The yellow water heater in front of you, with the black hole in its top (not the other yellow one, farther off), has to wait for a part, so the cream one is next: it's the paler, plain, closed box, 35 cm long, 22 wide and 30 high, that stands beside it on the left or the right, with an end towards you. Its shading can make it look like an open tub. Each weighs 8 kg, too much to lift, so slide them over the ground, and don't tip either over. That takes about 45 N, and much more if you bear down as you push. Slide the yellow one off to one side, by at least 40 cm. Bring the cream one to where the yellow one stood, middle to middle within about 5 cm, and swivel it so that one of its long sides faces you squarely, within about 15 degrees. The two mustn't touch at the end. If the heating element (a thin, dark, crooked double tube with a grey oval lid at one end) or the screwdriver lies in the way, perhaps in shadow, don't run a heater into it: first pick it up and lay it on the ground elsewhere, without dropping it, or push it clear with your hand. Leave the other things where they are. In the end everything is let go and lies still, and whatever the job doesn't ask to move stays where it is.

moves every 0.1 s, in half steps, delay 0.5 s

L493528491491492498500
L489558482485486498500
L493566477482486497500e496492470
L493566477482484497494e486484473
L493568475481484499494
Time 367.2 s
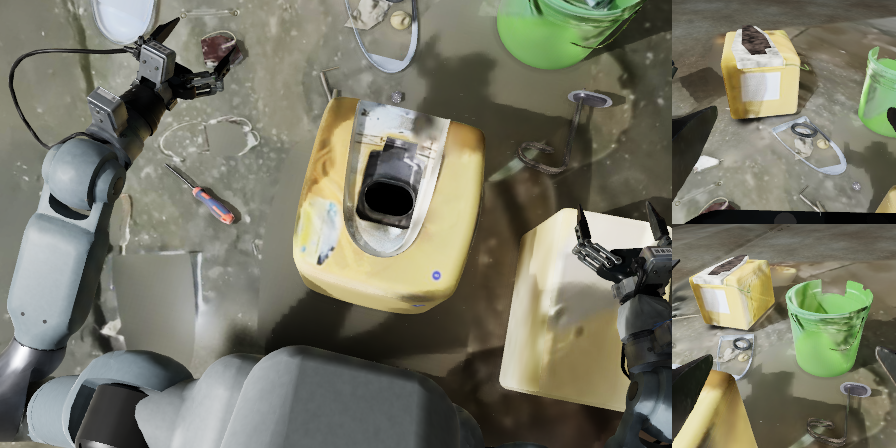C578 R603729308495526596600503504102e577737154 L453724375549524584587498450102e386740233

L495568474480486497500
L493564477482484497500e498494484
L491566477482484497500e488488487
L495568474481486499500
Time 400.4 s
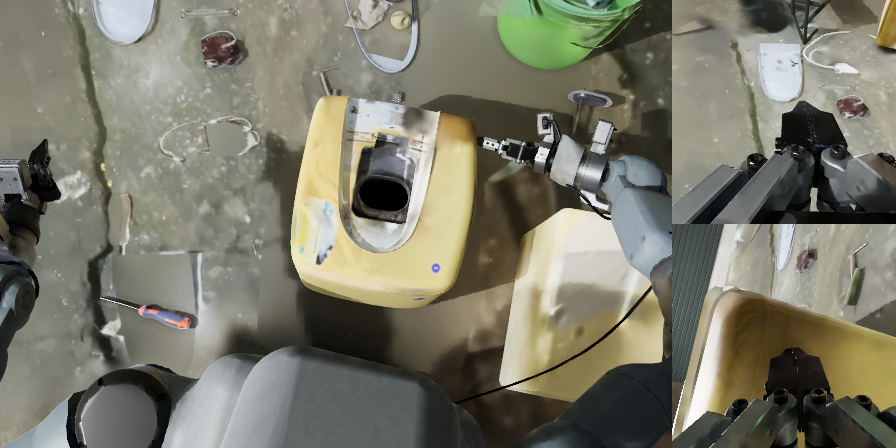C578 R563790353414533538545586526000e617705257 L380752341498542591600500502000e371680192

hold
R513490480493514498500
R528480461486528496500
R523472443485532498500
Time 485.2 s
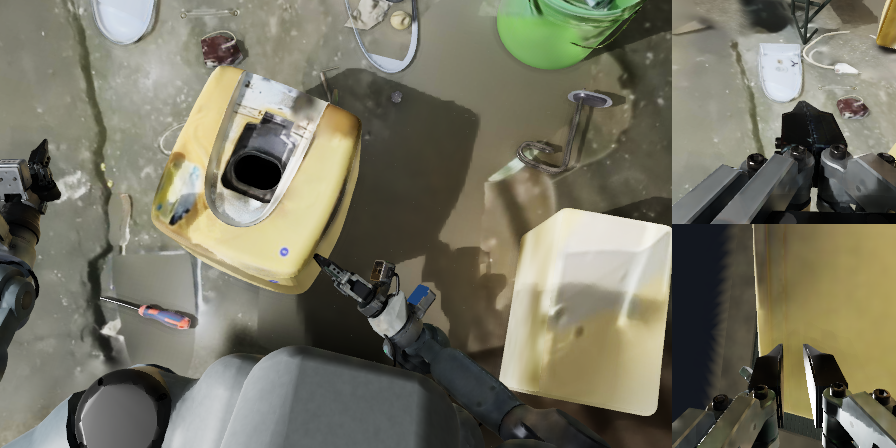C578 R489788297427458554466591525014e587755209 L380752341498542591600500502000e371680192

R466478499506494507500
R466478499504496505500
R467478501
R467478501
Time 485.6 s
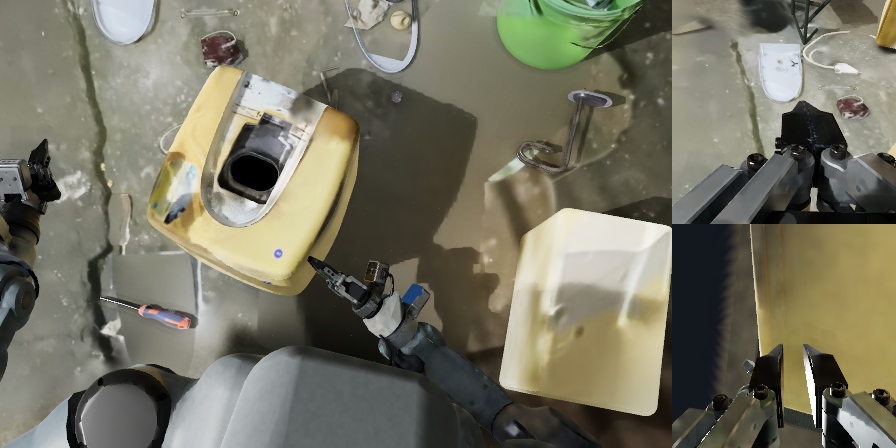C578 R487788296427456552464590525014e585757210 L380752341498542591600500502000e371680192

R465478502
R465478502
R470476503503496503500
R470476503
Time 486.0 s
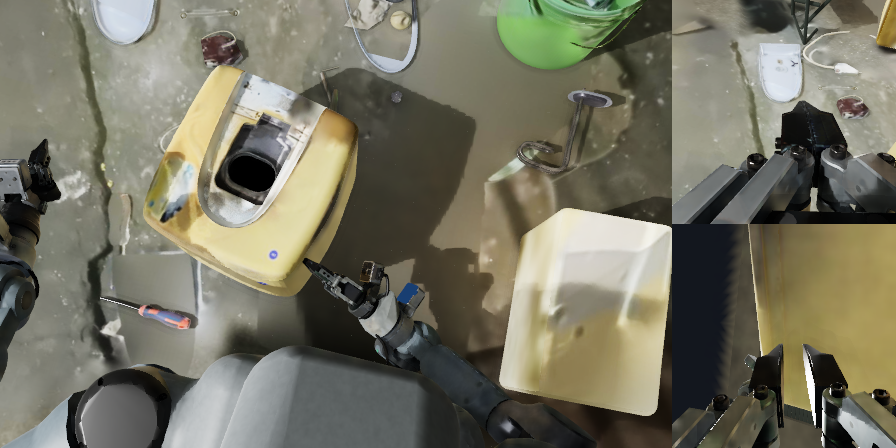C578 R485788295426455550462589525014e583757211 L380752341498542591600500502000e371680192

R500500500500500500500
R500500500
R507498502
R507498504
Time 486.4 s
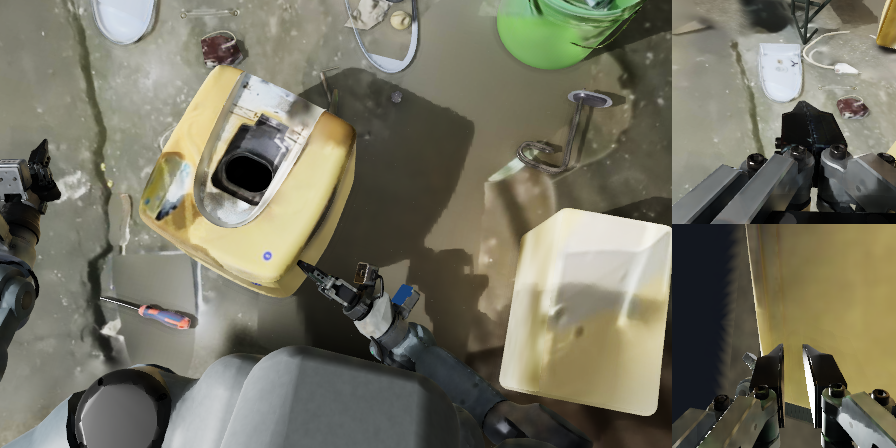C578 R482788294426455550462589525013e582758211 L380752341498542591600500502000e371680192

R507498502
R507498502
R505498503
R505500503
R507500502
R501504496
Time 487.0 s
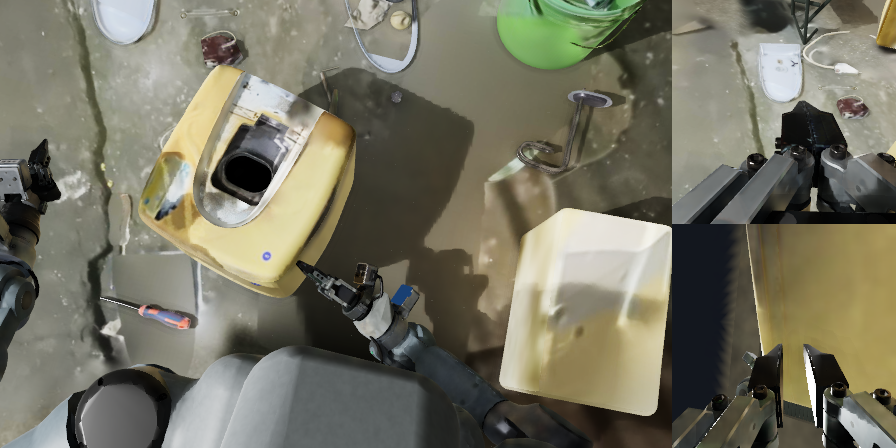C578 R482788294426455550462589525015e582758211 L380752341498542591600500502000e371680192

R495506489499498498500
R486498494500498500500
R477488500501498502500
R478486502
R476484503503498503500
R475480501
R475480501
R474480503
R474478503
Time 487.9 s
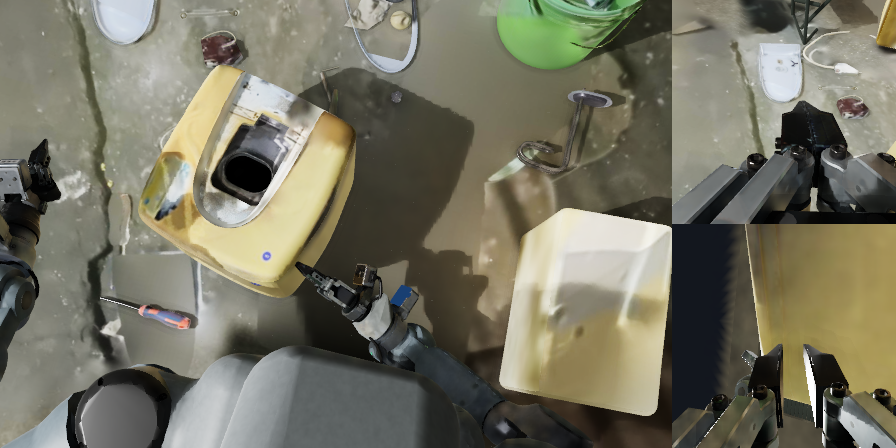C578 R481788293426455549463589525014e582758211 L380752341498542591600500502000e371680192

R474478503
R471478502
R472478504
R472478504502496506500
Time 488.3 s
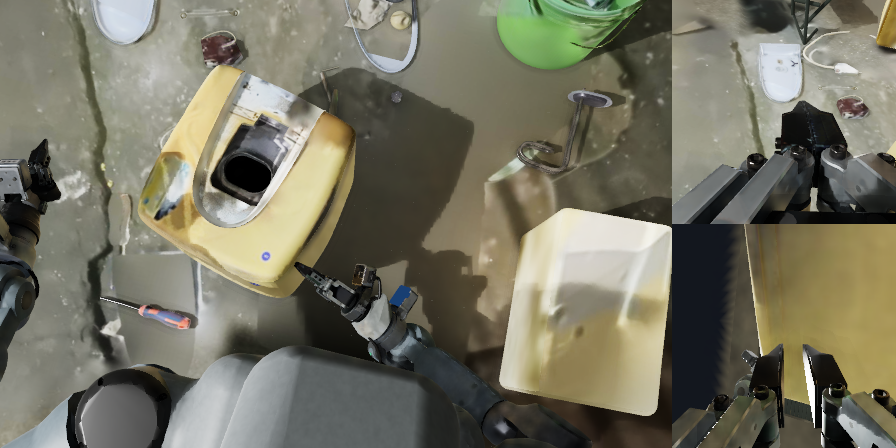C578 R481788293426455549463589525014e582758211 L380752341498542591600500502000e371680192

R472478504502496506500
R500500500500500500500
R500500500
R507498502
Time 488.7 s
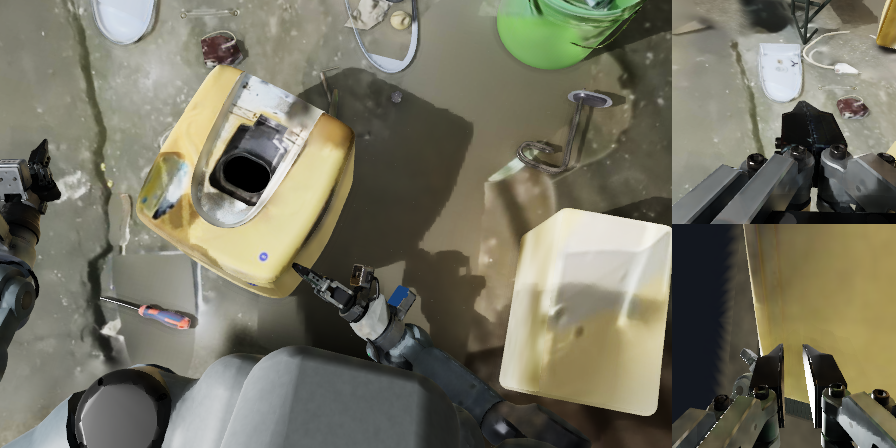C578 R479788293425455549463589525013e581758211 L380752341498542591600500502000e371680192

R507498502
R507498502
R507500502
R507500502
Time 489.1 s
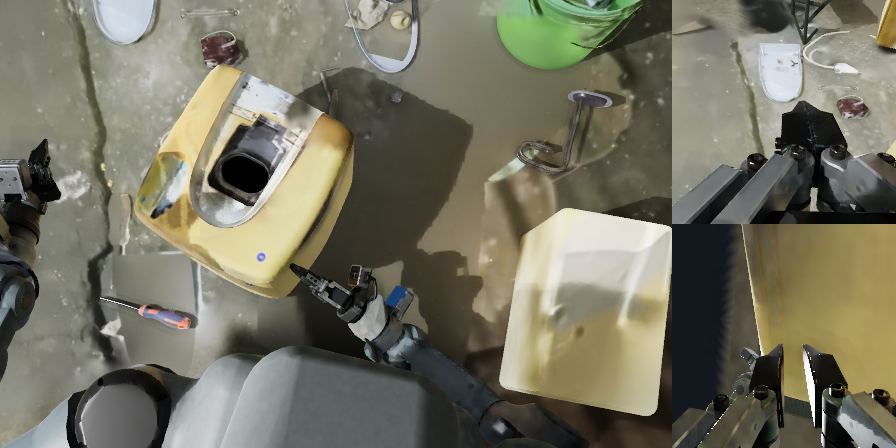C578 R479788292425455549462589525014e581758211 L380752341498542591600500502000e371680192

R505500503
R498502494
R489506484498498499500
R481496491498498501500
R477486500501498504500
R478482504
R476480505
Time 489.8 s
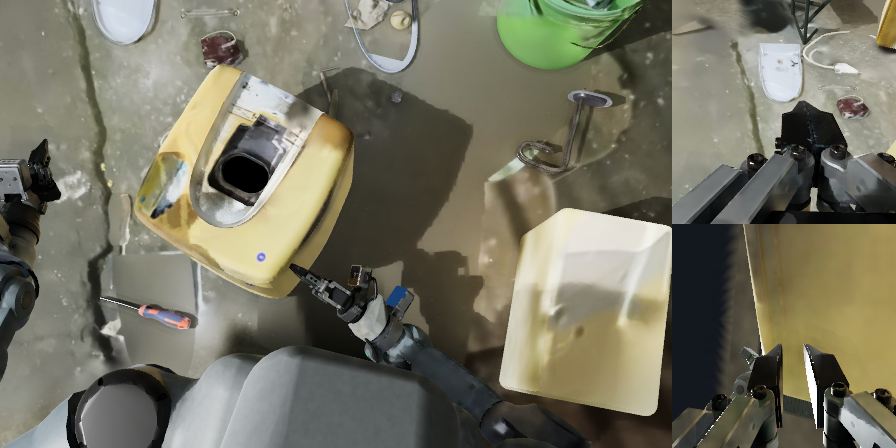C578 R479788292425455549463589525015e581758211 L380752341498542591600500502000e371680192

R476476505
R476476505503496503500
R476472505504496505500e488504503
R478474504504498505500
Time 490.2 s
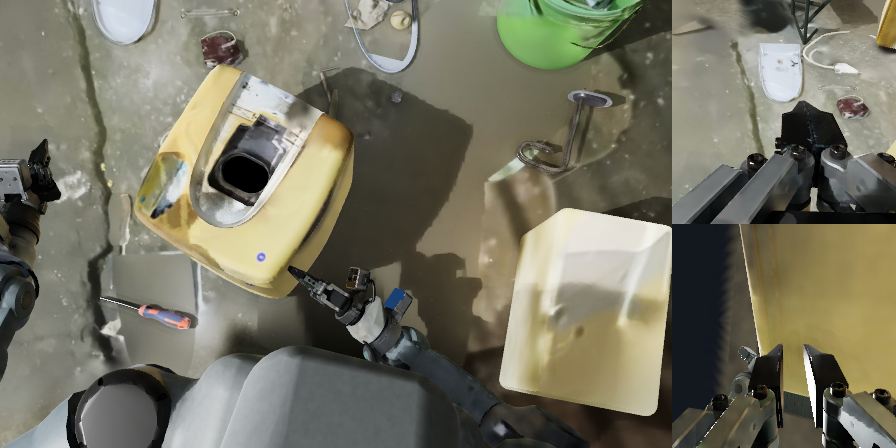C578 R478788291425456549463590524014e581758210 L380752341498542591600500502000e371680192

R479474506504500505500
R479474506
R476474505
R476474505
R474474505
R475474507
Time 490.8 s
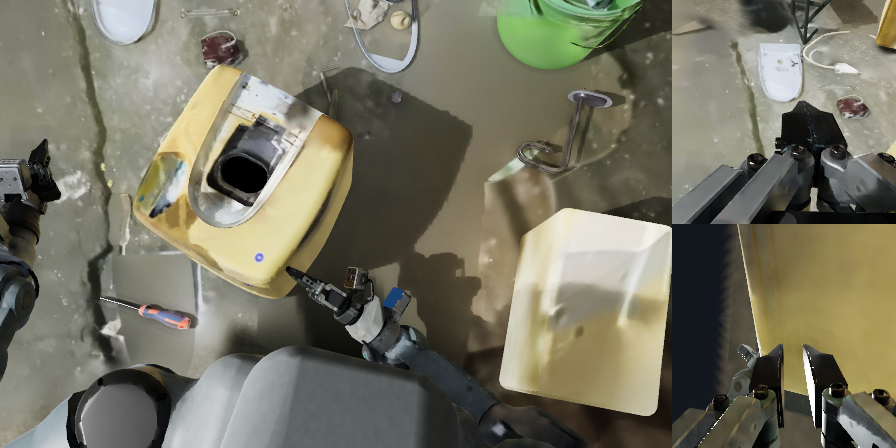C578 R477788291424456548463590523014e580758210 L380752341498542591600500502000e371680192

R475474507
R477474509504498505500
R477474509
R478474510
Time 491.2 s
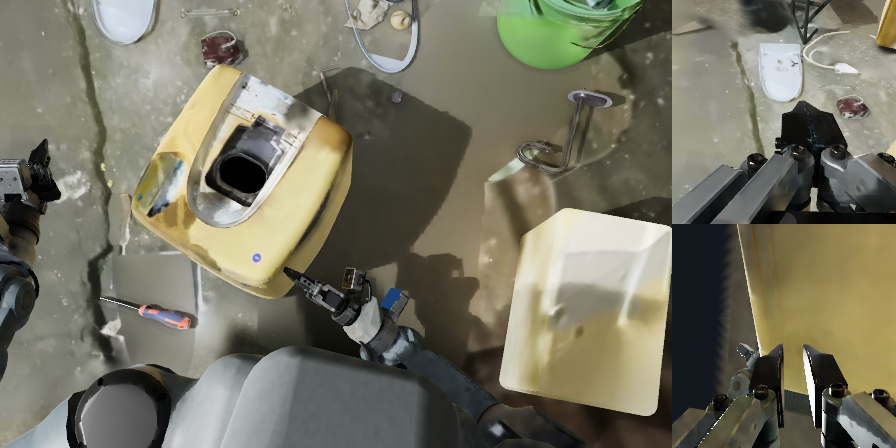C578 R475788291424456548463590524014e580759210 L380752341498542591600500502000e371680192

R476474509
R476474511
R478474510501500504500
R479474512
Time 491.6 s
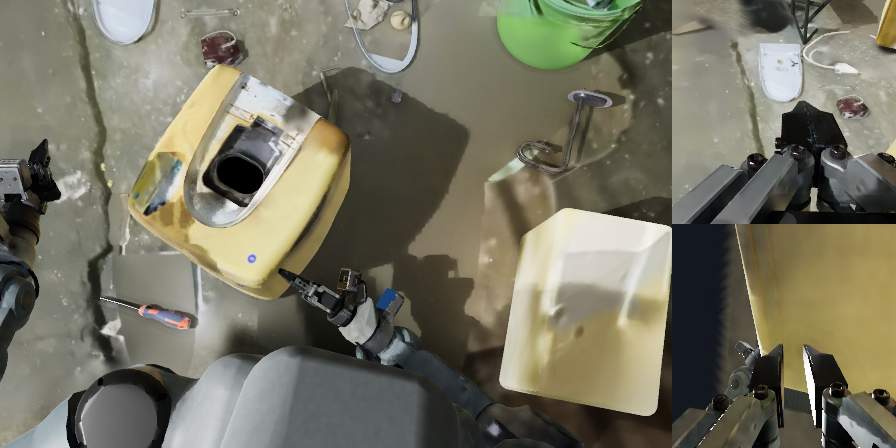C578 R473788290424456547463590523014e579759210 L380752341498542591600500502000e371680192

R479472512
R481472514
R477472513
R477472513
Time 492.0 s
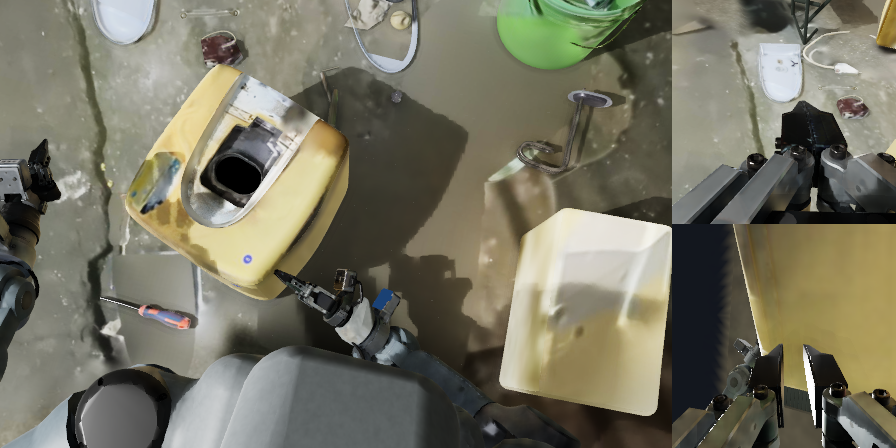C578 R471788290423456547463590523014e578759210 L380752341498542591600500502000e371680192

R479472514
R484472515504500505500
R489478513
R495482510503500503500
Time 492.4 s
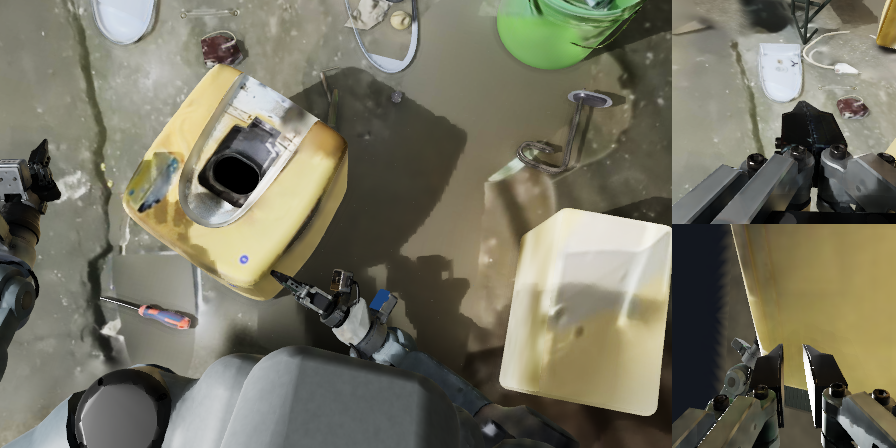C578 R469788289423457547463590522014e577760210 L380752341498542591600500502000e371680192

R496486507
R500492506501500502500
R501496504
R502498501500500500500
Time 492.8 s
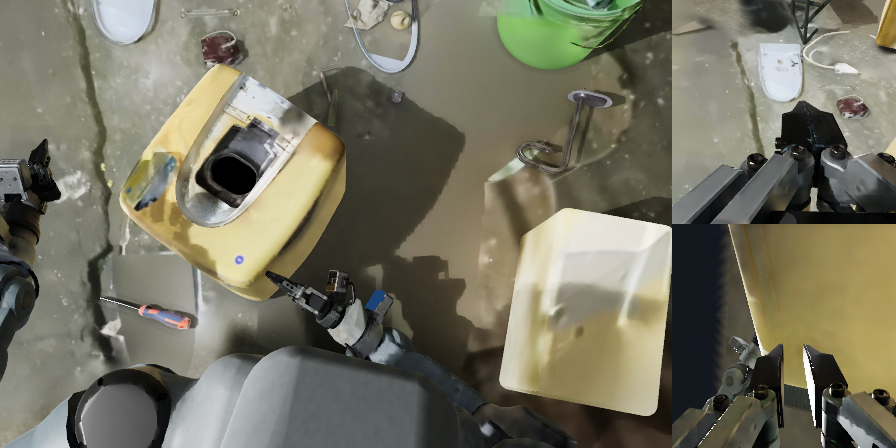C578 R468788289423457546463590522014e576760210 L380752341498542591600500502000e371680192

R502498501
R503498503
R503498503
R503498503
R503498503
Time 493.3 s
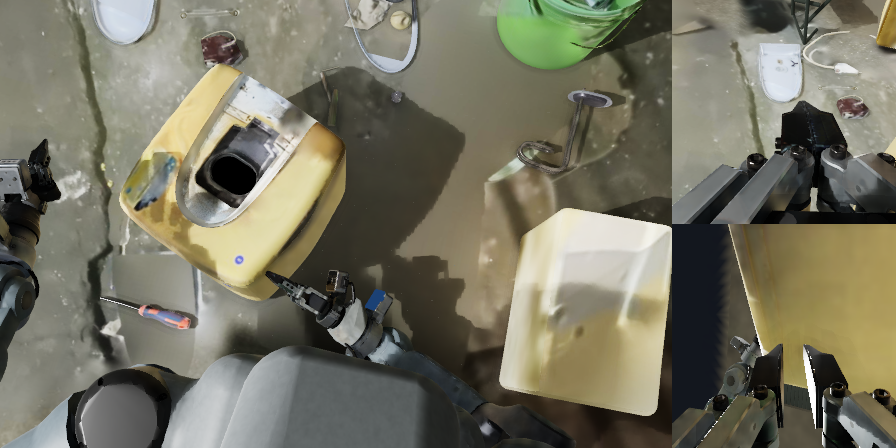C578 R468788289423457546462590522014e576760210 L380752341498542591600500502000e371680192

R502498501
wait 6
R531500514500508500500
R559500525502516499500
R572504527502520499500
R543506511498512501500
R532506524498512501500
R538504545501516502500
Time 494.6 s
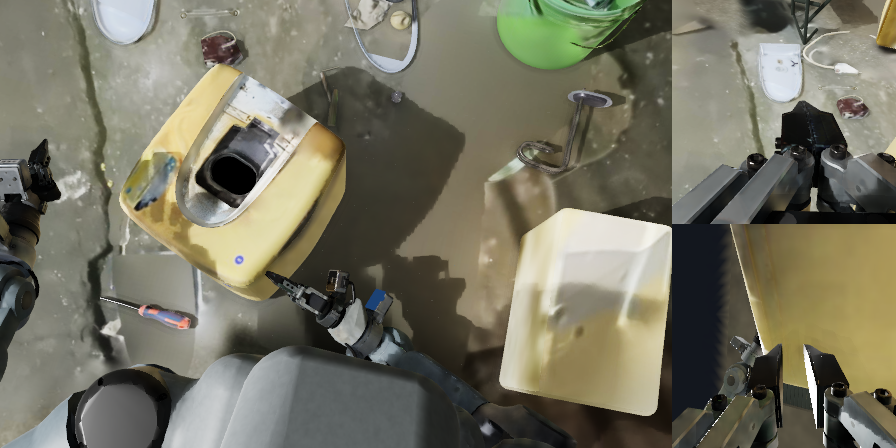C578 R468787290423457547463590522015e577760210 L380752341498542591600500502000e371680192

R548506557500518500500
R529506537500512500500
R528506538500512500500
R533506551500514500500
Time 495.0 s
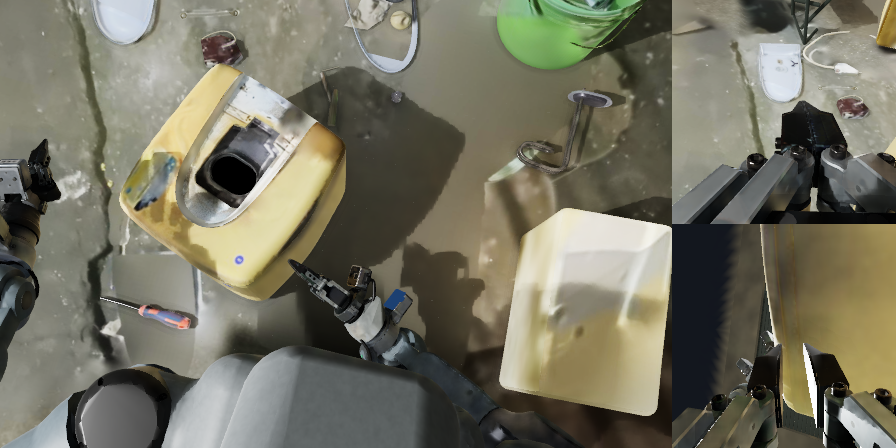C578 R479787295429456554465590527015e580759208 L380752341498542591600500502000e371680192

R543504563500518500500
R528504540500512500500
R524506539500512500500
R530508554500518500500
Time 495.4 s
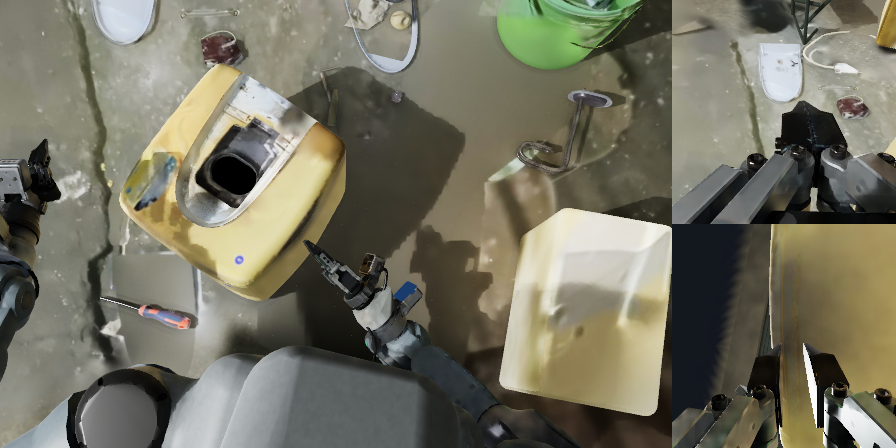C578 R486787304435455561467589530015e578759209 L380752341498542591600500502000e371680192

R536504567502522499500
R522504541500512500500
R522506541500512500500
R526508555500518500500
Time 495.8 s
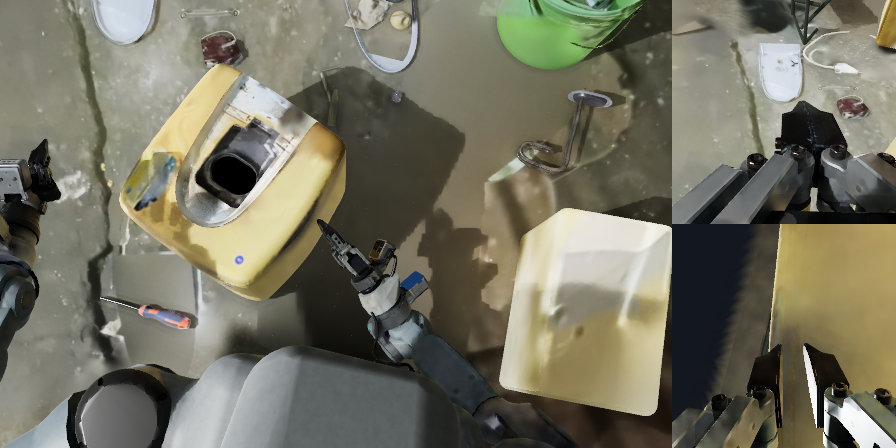C578 R493787314442455567470589534015e576760211 L380752341498542591600500502000e371680192

R530504568500520500500
R520504542500512500500
R519508538499512498500
R520508542500514500500
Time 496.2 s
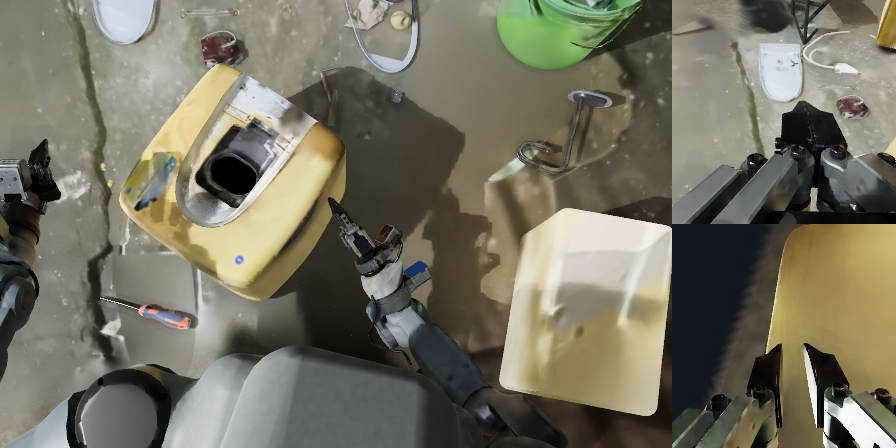C578 R498788324450454573473589538015e572761214 L380752341498542591600500502000e371680192

R519504544500514500500
R517506537500510500500
R514508527498508501500
R510506522498508501500
